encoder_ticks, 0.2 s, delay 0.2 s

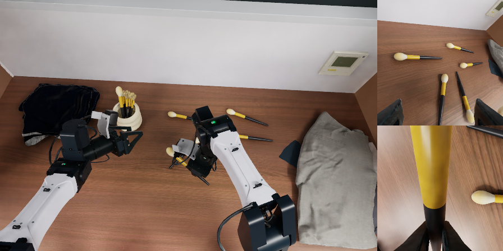R joints 22 110 97 -80 -17 -44, 305 -71 147, -18 24 -95, 89 -38 -26, 12. L joints -1 84 50 5 42 -12, 402 133 212, 64 -67 -36, -47 -72 50, 61. Camera 65 -45 903, 47 0 -88, 5 -100 2
2303,3305,3148,1136,1858,1551,12,2034,3003,2613,2107,2525,1912,61

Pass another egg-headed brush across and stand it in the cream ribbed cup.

2272,3298,3179,1121,1834,1400,0,1953,2979,2418,2389,2618,1705,64
